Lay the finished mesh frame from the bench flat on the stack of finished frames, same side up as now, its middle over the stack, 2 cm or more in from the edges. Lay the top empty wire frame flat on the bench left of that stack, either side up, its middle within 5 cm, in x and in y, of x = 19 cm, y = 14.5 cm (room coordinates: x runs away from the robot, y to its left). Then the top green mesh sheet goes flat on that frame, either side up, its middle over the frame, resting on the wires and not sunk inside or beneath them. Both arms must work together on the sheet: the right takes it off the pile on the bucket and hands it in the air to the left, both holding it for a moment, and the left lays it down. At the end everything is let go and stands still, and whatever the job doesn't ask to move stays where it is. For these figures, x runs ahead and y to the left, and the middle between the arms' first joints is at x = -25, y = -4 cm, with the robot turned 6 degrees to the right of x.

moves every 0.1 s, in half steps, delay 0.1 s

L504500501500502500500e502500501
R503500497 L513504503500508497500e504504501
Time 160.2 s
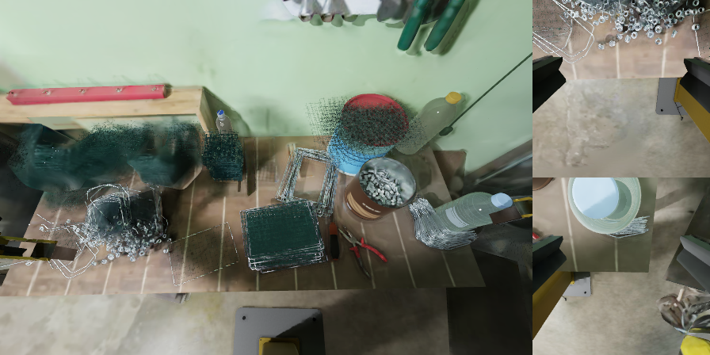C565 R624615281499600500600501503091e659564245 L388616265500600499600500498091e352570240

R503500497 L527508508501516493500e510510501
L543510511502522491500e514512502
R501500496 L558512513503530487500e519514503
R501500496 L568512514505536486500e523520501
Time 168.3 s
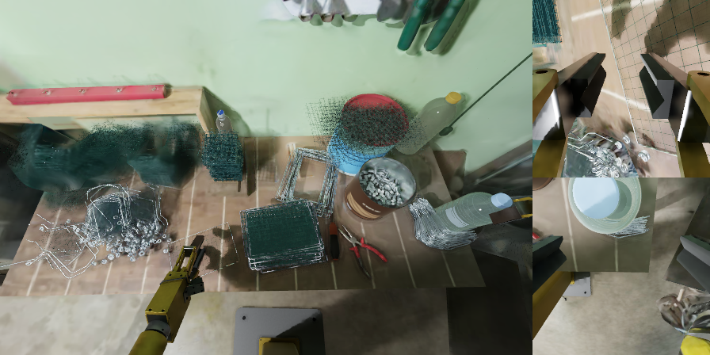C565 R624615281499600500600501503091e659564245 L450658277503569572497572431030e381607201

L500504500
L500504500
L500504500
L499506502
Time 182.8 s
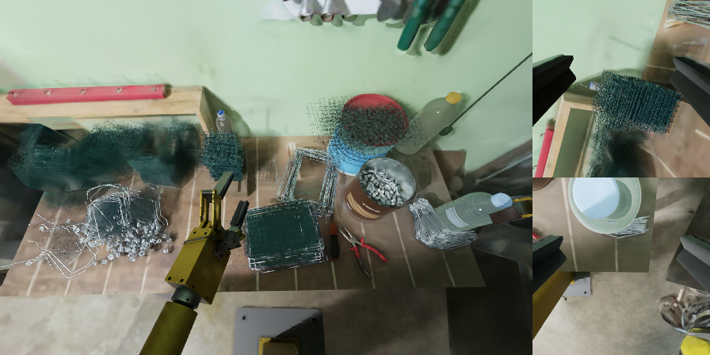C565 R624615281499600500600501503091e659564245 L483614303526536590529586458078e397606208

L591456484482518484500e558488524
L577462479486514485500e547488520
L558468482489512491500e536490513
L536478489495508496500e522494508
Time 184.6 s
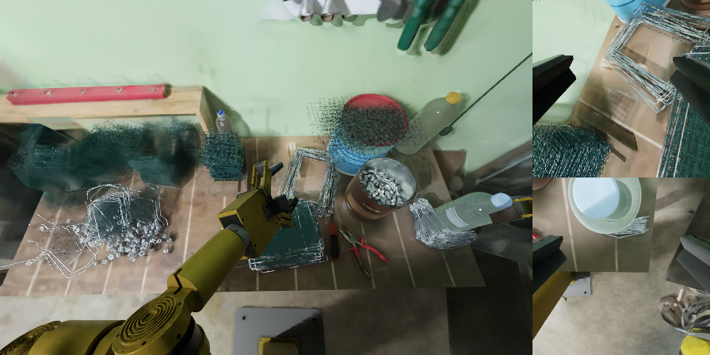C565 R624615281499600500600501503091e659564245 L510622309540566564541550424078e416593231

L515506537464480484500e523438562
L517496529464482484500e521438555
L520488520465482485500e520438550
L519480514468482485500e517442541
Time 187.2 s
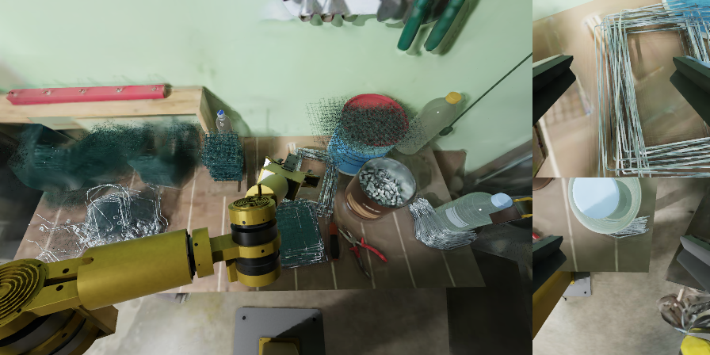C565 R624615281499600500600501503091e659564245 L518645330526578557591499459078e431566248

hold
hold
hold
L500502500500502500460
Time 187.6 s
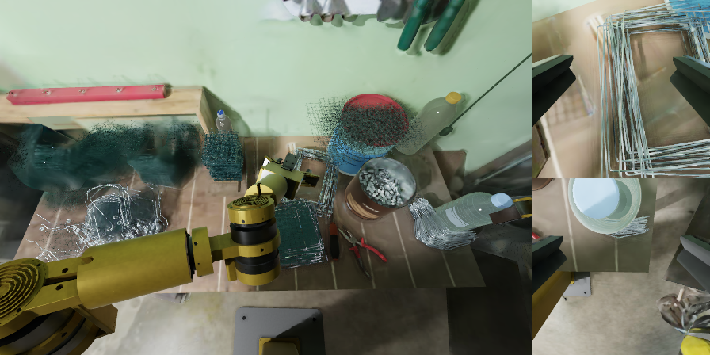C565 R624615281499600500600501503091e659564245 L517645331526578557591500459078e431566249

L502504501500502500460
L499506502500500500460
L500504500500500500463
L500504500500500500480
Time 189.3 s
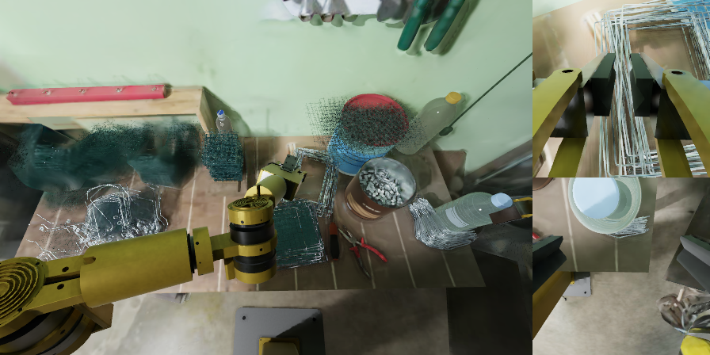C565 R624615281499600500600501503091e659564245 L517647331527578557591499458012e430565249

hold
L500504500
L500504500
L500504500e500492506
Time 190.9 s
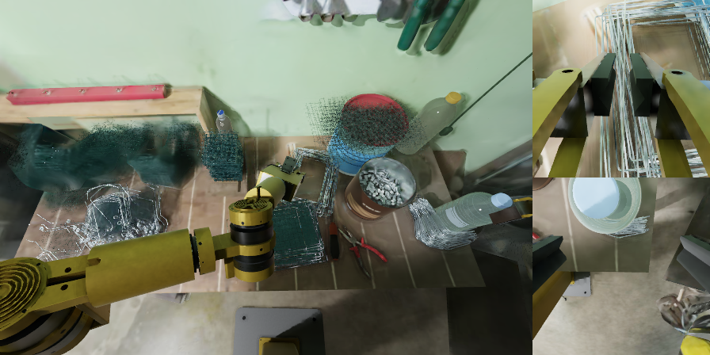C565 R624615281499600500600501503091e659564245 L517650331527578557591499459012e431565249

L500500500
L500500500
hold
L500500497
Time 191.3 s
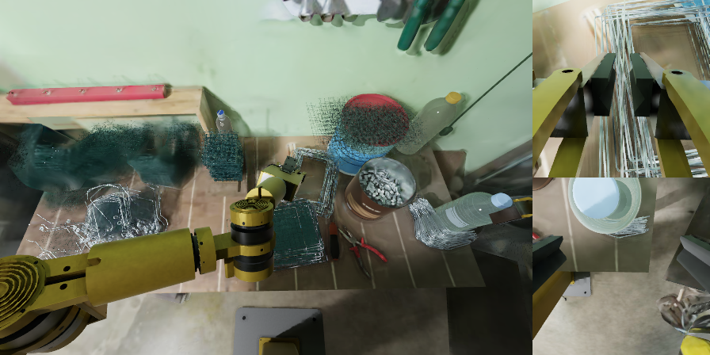C565 R624615281499600500600501503091e659564245 L517650332527577557591500459012e431563250

L500498497
hold
hold
L500502500
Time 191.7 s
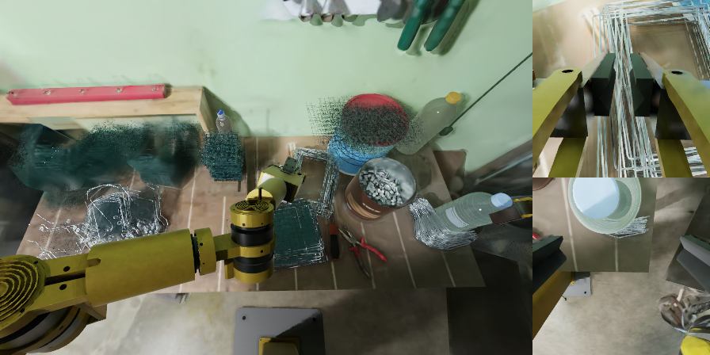C565 R624615281499600500600501503091e659564245 L518650331527577557591499458012e431563250

L500500500500500500487
L500500500500500500487
L500500500498500499495
hold
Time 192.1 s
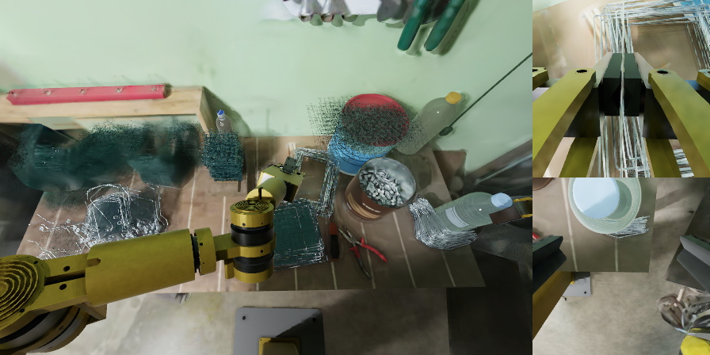C565 R624615281499600500600501503091e659564245 L517650331527577557591499458002e431563250

hold
hold
L495494503
L492486509
L488484514
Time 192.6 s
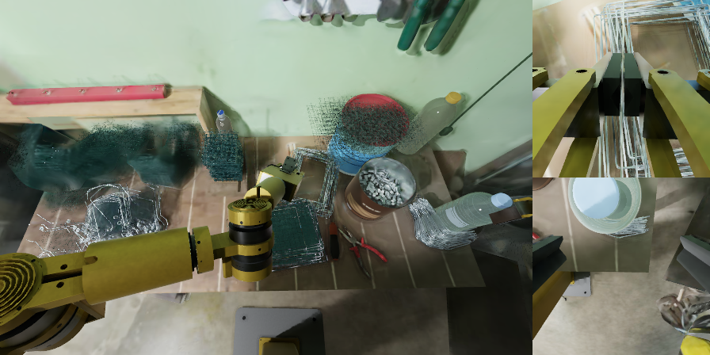C565 R624615281499600500600501503091e659564245 L517650331527578557591499458002e430563250

L486484519
L483484522
L483484522
L482484521
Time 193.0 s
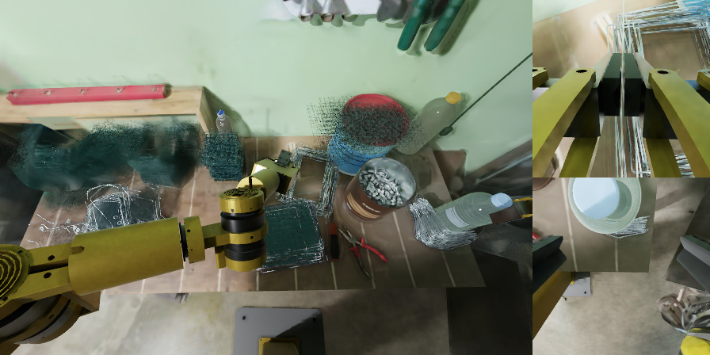C565 R624615281499600500600501503091e659564245 L514647335527578556591499458002e428561252

L488490514
L491450511
L491406511
L484400488
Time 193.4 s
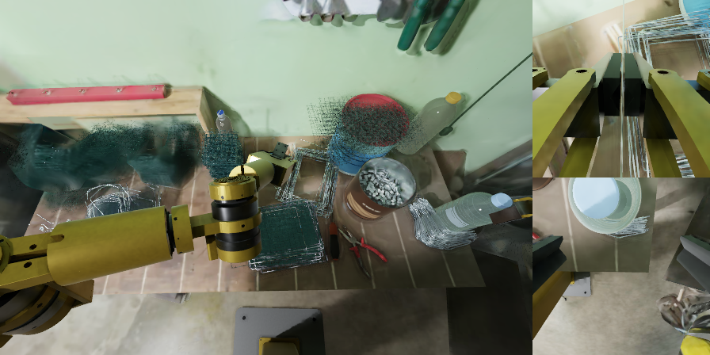C565 R624615281499600500600501503091e659564245 L511640336527578556591499458002e424558255

L473420458
L468430448
L465432446
L480460472
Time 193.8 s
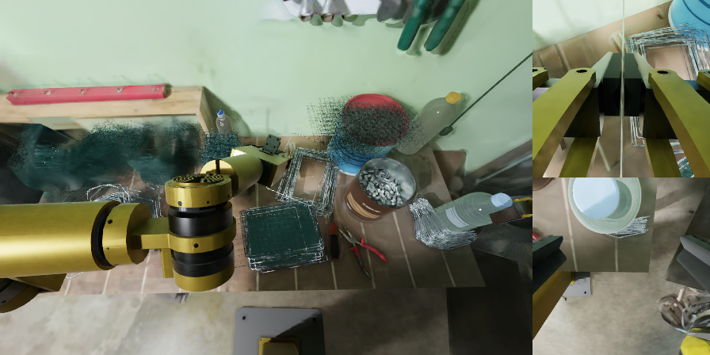C565 R624615281499600500600501503091e659564245 L505624327527578556591499458002e415553260

L495486496
hold
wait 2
L495504496e501504498
L483514486499494502498e500512497
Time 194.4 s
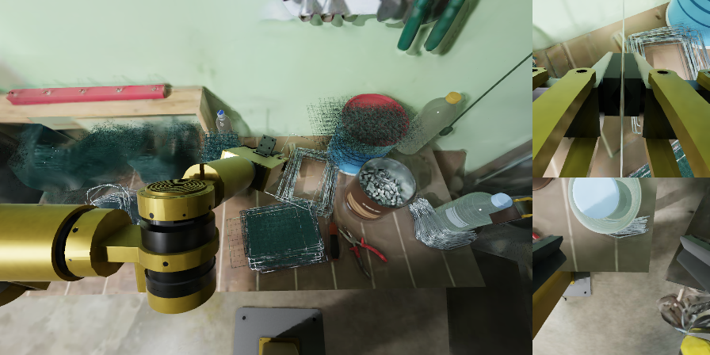C565 R624615281499600500600501503091e659564245 L504620325527578557591499458002e412552261

L468528467496488505498e501520493
L456536451495486506498e498530490
L444540440493482508498e493540486
L433542431493480508498e495546482
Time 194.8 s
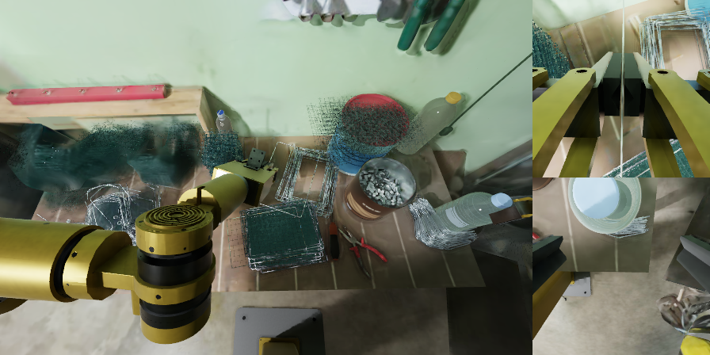C565 R624615281499600500600501503091e659564245 L495625319518580557595502468002e411556260

L423538424495476506498e489552479
L416530423496472505498e487554475
L410520424499470502498e488558471
L406510425502468501498e485556468
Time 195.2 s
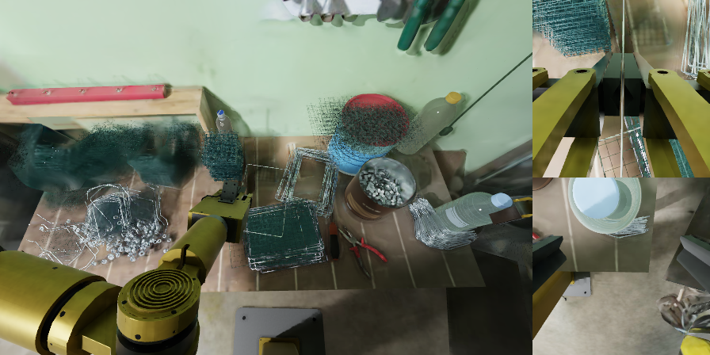C565 R624615281499600500600501503091e659564245 L477631304503582558599505488002e409566255

L404504427503468500498e488554468
L406496434504470498498e486552467
L407492440503470497498e485548466
L416490445503470497498e488542468
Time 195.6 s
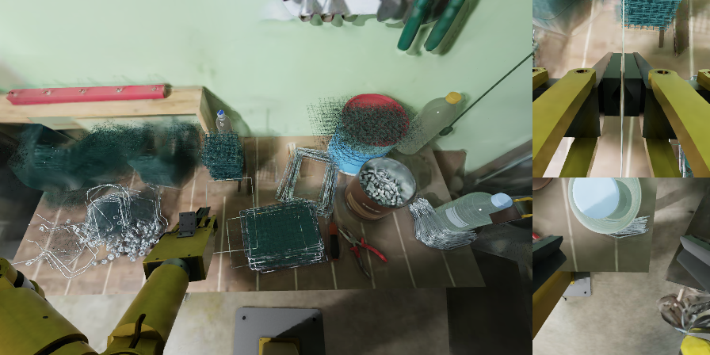C565 R624615281499600500600501503091e659564245 L456629290489580560599504514002e406577249

L423490451504472495498e491536471
L438492462504478495498e490528475
L454494470503484497498e492522482
L473498482501492498498e495512488
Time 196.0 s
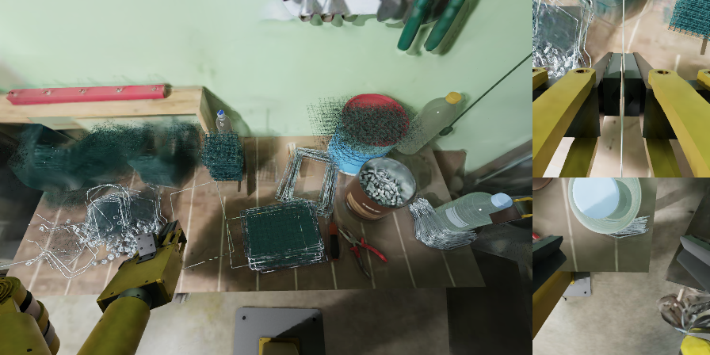C565 R624615281499600500600501503091e659564245 L441627282479578559595500533002e404584244

L491500492e497506495
hold
hold
hold
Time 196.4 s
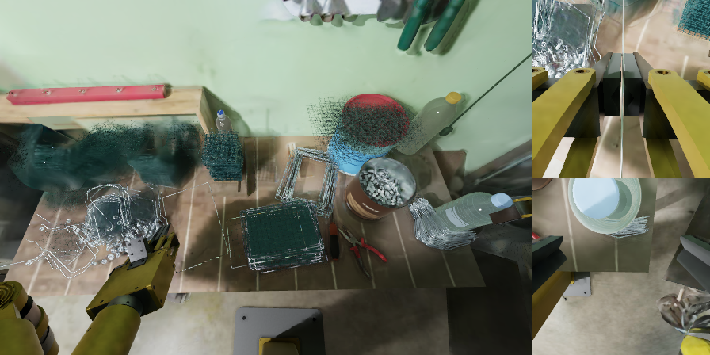C565 R624615281499600500600501503091e659564245 L438627280479578559594499535002e404585242

hold
L494512500500506500498
L489522498500512500498
L481526497499514502498
L486522495499510502498
L487526491499508502498
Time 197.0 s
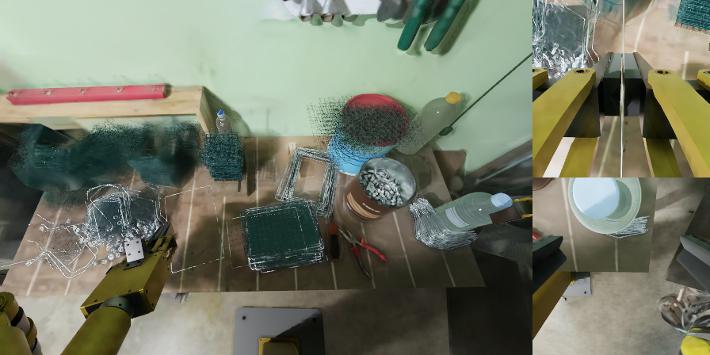C565 R624615281499600500600501503091e659564245 L437630281483577561596500527002e397590237

L487526494500512500498
L481532491498514499498e465560400
L486528488497508500498e474542424
L491530486
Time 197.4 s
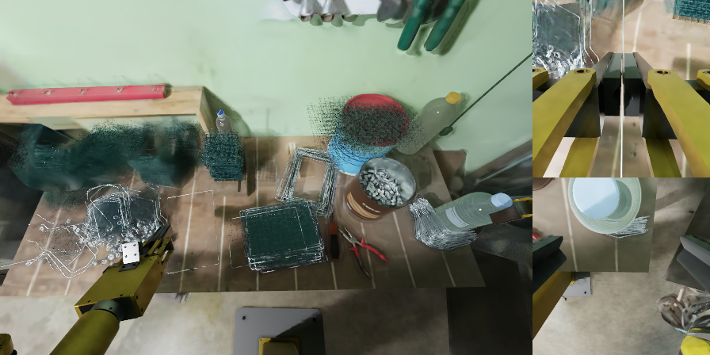C565 R624615281499600500600501503091e659564245 L434634280489577563599500517002e391600223

L501530496
L501530498
L498530499e491514468
L498530499e492514464
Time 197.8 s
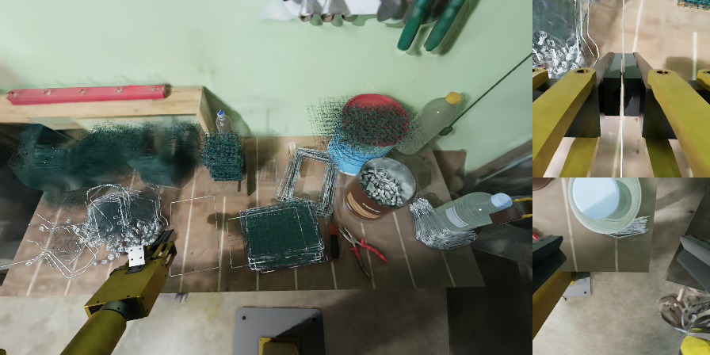C565 R624615281499600500600501503091e659564245 L434639280490577563599500517002e388602218

L501534493
L501530496
L501528498
L497528500
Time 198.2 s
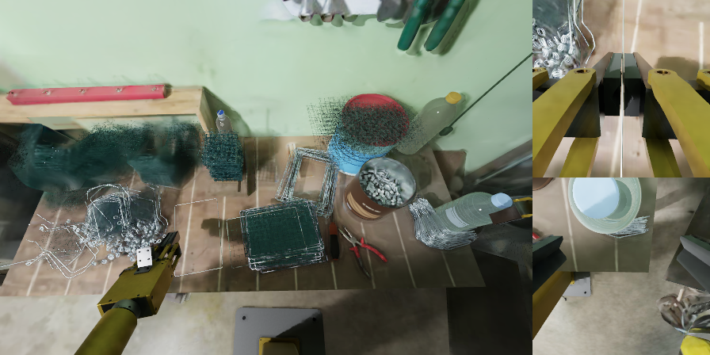C565 R624615281499600500600501503091e659564245 L435646280490577562599499517002e387604213

L497528500e491508474
L497528497e492510469
L498532493
L498530499
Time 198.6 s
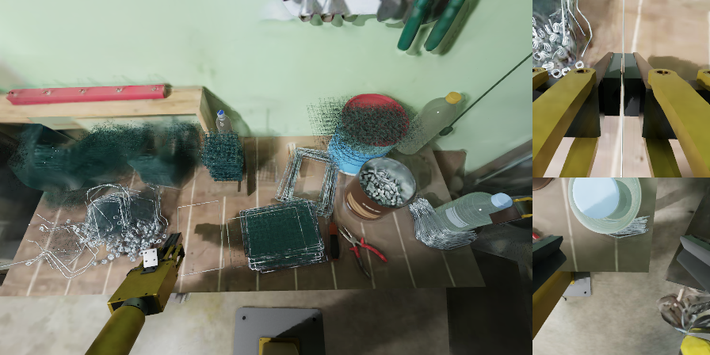C565 R624615281499600500600501503091e659564245 L435652280490577562599500517002e385605209

L498528499
L498530499
L498530499
L496528499
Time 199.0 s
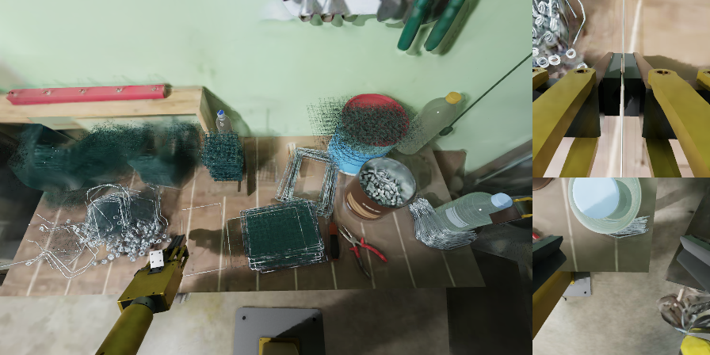C565 R624615281499600500600501503091e659564245 L435658280490578562599499517002e383606207

L496518499e495504482
L497510500e499504483
L500510497
L501504498498500499520
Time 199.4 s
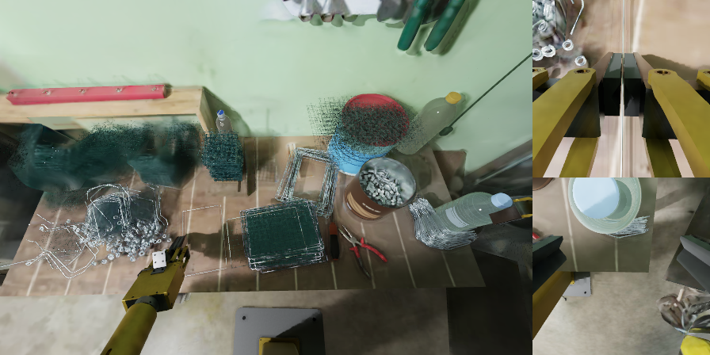C565 R624615281499600500600501503091e659564245 L435661280489577562599500517002e382606205

L500502500500500500520
L500500500500500500516
hold
hold
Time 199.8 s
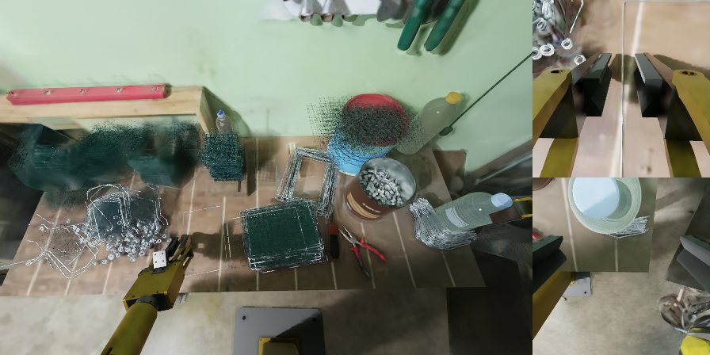C565 R624615281499600500600501503091e659564245 L435662280489578562598500517020e382606205

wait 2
L500460500500500500510
L500420500500500500510
L505400512501500498521
L504394522503500497516
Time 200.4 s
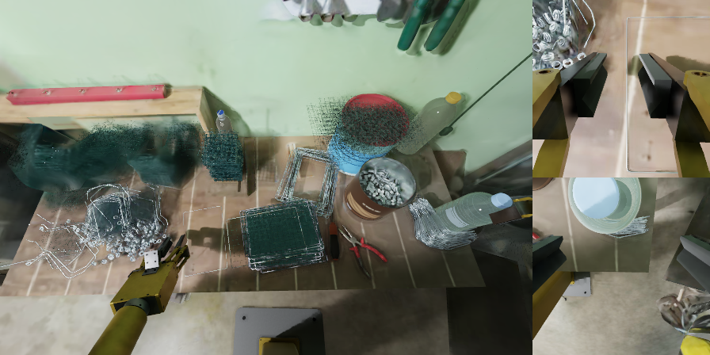C565 R624615281499600500600501503091e659564245 L434654279489578562599501517028e384606206

L508392528501500496510
L506390529
L508432521e546490527
L509478511e520500499
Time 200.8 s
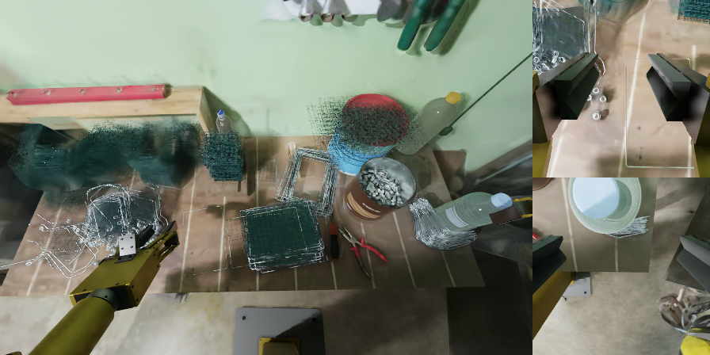C565 R624615281499600500600501503091e659564245 L433631284489578562599500517042e395603218

hold
hold
hold
R502456501513500501500
R500410503524500500500
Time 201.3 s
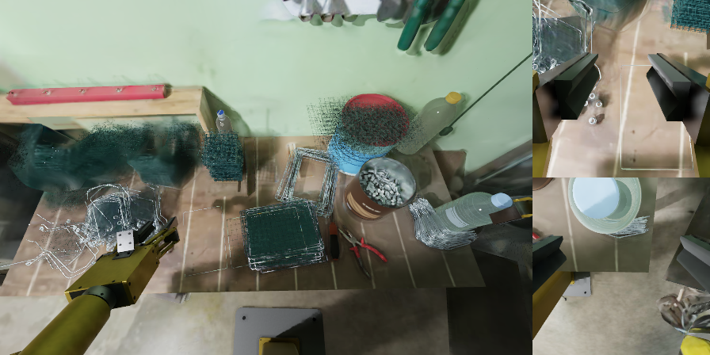C565 R623613281499600502600501503091e659563245 L434629285490578562599499517042e398603218

R502438507517500499500
R499482507507500501500e517480499
Re515488495
R507500501
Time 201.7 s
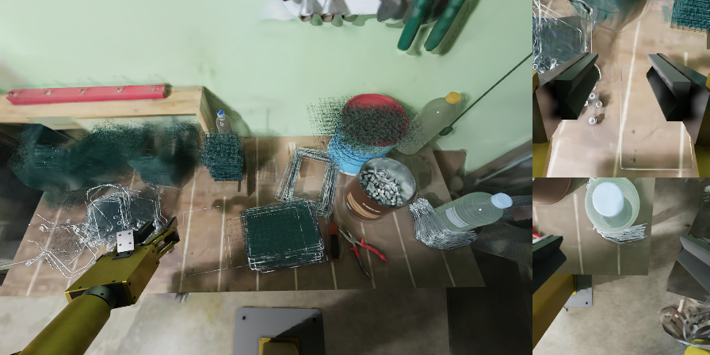C565 R623604281498599511600502503091e660559247 L434629285490578562599500517042e398603218

hold
hold
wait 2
R485500511e492498506
R449498540506500505500e471496517
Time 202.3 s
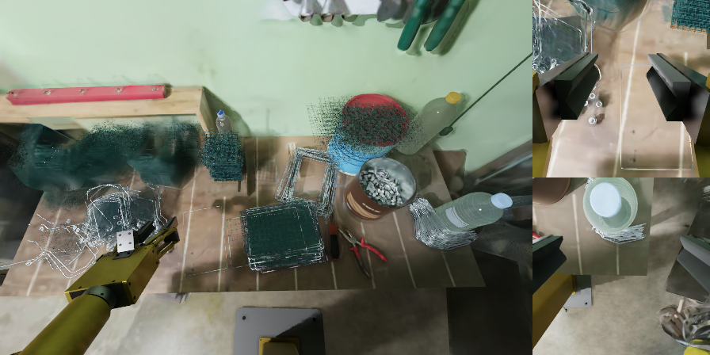C565 R623604282499599511600501503091e660558247 L434629285490578562599500517042e398603218

R404494576513500509500e448494529
R369488604521498510500e426484542
R349474621529496507500e412472546
R344460621533494502500e404458546
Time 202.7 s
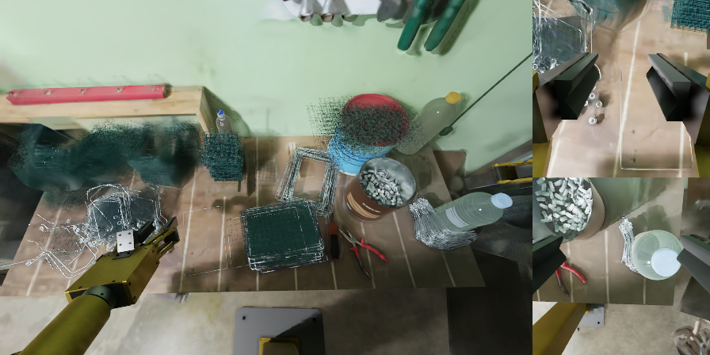C565 R603603300494597523600506502091e649556253 L434629285490578562599500517042e398603218

R349448615534492498500e403448540
R369442604535492493500e414446531
R395440581532490494500e432452520
R436460545520492496500e461472511
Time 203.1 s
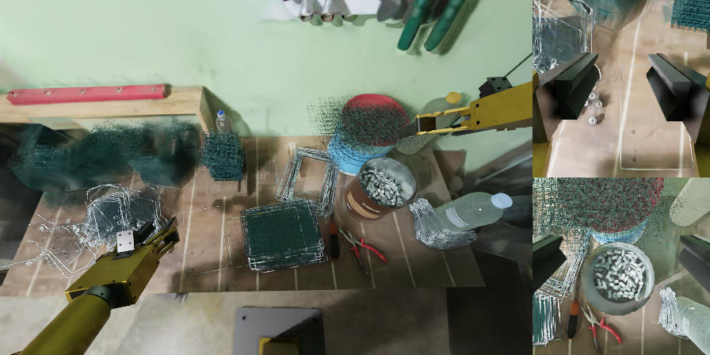C565 R575593324494589546600502508091e632547260 L434629285490578562599500517042e398603218

R474482514507498498500e483488504
R493496502
hold
hold
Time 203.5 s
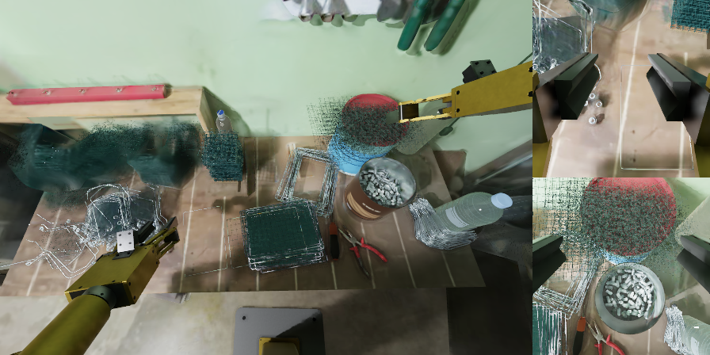C565 R569589328495586551600500510091e628543261 L434629285490578562599500517042e398603218

hold
R499500502500498500500e503500500
R499500507503492497500e506498500
R498502514505484491500e510496498
R498504520508476485500e511494499
R497504524511470481500e514492499
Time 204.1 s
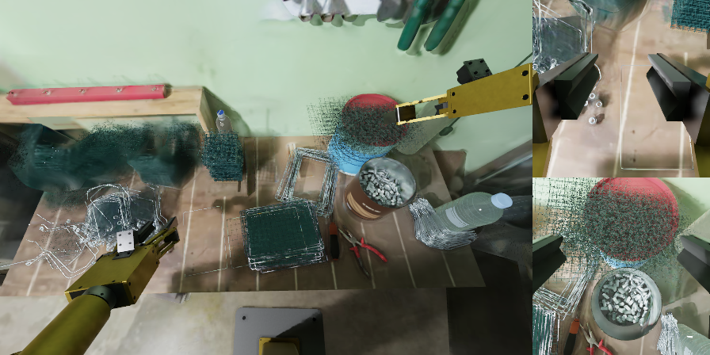C565 R568589330494584553598495519091e629543261 L434629285490578562599500517042e398603218

R498506527513464476500e517488499
R499508531512460474500e520486499
R499508534512458471500e521486497
R502512534515456468500e523484498
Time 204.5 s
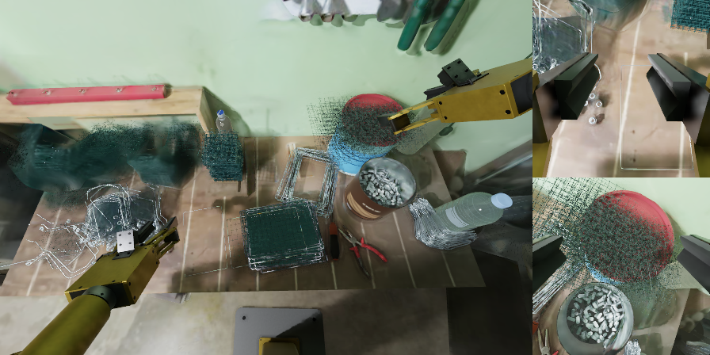C565 R566591336492580559585475545091e633541261 L434629285490578562599500517042e398603218

R502514534515454468500e525484495
R506516532513454464500e525482495
R509514532513456464500e522482496
R511514530515456465500e525482495
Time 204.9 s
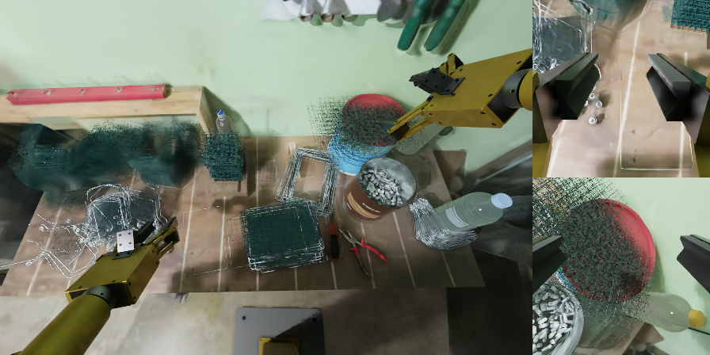C565 R566593342490576564559452565091e637538260 L434629285490578562599500517042e398603218

R512518526513458467500e527484494
R517518523511462467500e524484494
R517516520511464470500e521486494
R514514518511470472500e521486494
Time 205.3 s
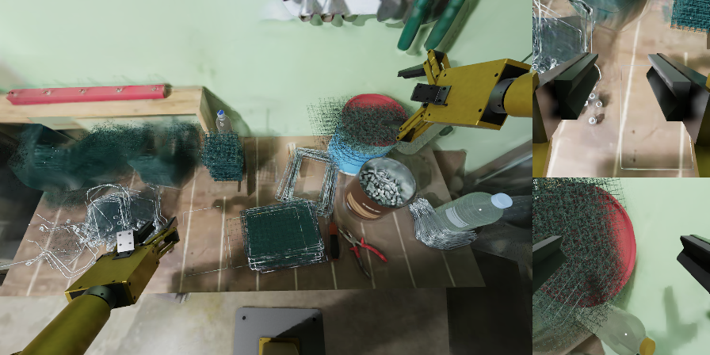C565 R567597348487572568516433573091e642534259 L434629285490578562599500517042e398603218

R517514514508474475500e515488495
R512510511506478481500e514490496
R512508508505486488500e511494496
R509504505504492493500e505496497
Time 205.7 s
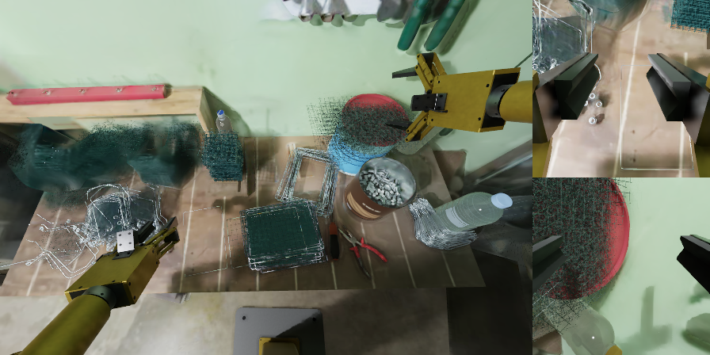C565 R569600351486570570492429570091e646532258 L434629285490578562599500517042e398603218

R503500503e500498500
hold
hold
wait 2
R500502500498500499460
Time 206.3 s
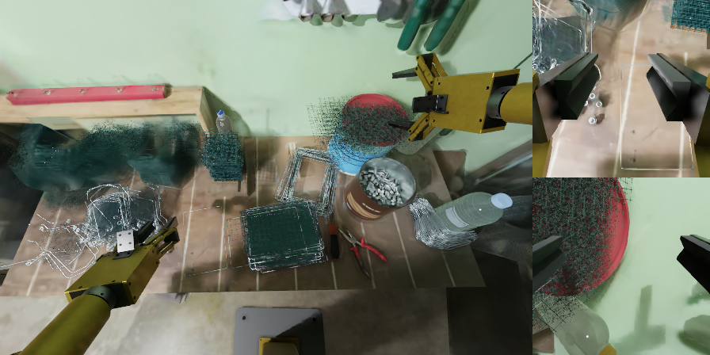C565 R570600351486569570488428568091e647532258 L434629285490578562599500517042e398603218

R500504500500500500460
R500504500500500500460
R503506500500500500468
R500506500500500500484
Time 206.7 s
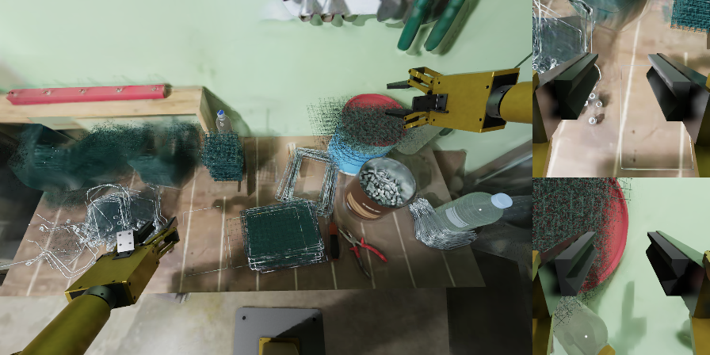C565 R570600352486569571488428568040e646532258 L434629285490578562599500517042e398603218

R500506500500500500494
R500504500
R501506498
R500506500
